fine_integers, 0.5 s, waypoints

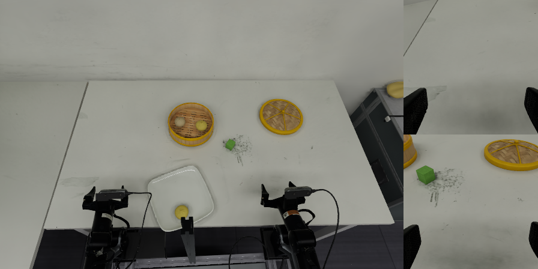R 167 -290 125, 91 6 -42, 7 -100 1, 100. L 164 336 124, 88 18 -45, 9 -97 -21, 92. Camera -146 12 987, 54 -2 -84, -2 -100 1
16654,-28994,12495,-26206,-1047,-16830,9980,16390,33582,12431,-24955,471,-15036,9151

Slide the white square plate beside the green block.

16654,-28994,12495,-26206,-1047,-16830,9980,14584,29594,10221,-30176,-2468,-10409,6790
